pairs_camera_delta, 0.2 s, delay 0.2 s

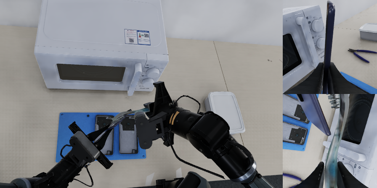R 22 41 611, -45 -14 88, -17 -96 -24, 15. L -102 107 673, 59 -56 58, 65 75 7, 6. Camera 867, 21 -42 -88

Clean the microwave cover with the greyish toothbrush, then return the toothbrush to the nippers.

R: position x=-12 y=-5 z=+0 rotation rx=+0.8 ry=-0.7 rz=-1.2 grip=-15 | L: position x=+1 y=-2 z=-1 rotation rx=-8.0 ry=+8.1 rz=-8.0 grip=-6
